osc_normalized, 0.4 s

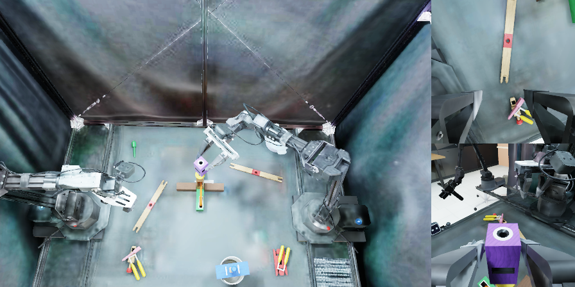R 131 -1 270, -68 68 -29, 71 70 -3, 35. L -2 272 192, -1 -14 -99, -36 -92 13, 50. Camera -253 -18 1228, 43 -3 -90, 1 -100 3

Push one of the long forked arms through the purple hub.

[0.004, 0.008, -0.060, 0.016, -0.007, 0.009, 1.00, 0.000, 0.000, 0.000, 0.000, 0.000, 0.000, -0.64]
